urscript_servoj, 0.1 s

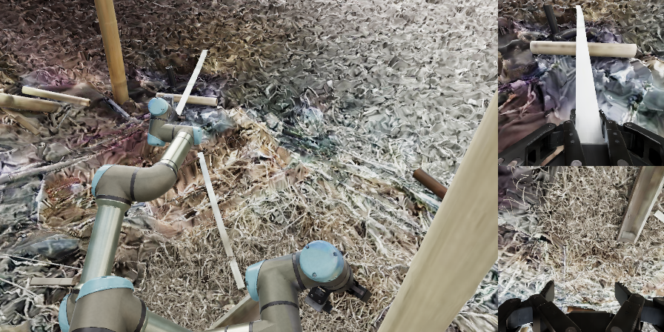R joints 44 -128 110 -96 -70 -41, 373 -259 413, 50 -1 -86, 0 100 -1, 88. L joints 123 -27 40 -146 -88 -181, 768 879 123, 56 40 -73, 58 -81 0, 33. Camera -211 -458 1352, 54 48 -69, 66 -75 0
servoj([0.7704, -2.2324, 1.9231, -1.6690, -1.2169, -0.7185]) # right
rq_move(0) # right
servoj([2.1501, -0.4729, 0.6967, -2.5535, -1.5430, -3.1592]) # left
rq_move(158) # left

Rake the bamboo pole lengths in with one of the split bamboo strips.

servoj([2.1490, -0.4806, 0.7003, -2.5140, -1.5438, -3.1610]) # left
rq_move(254) # left
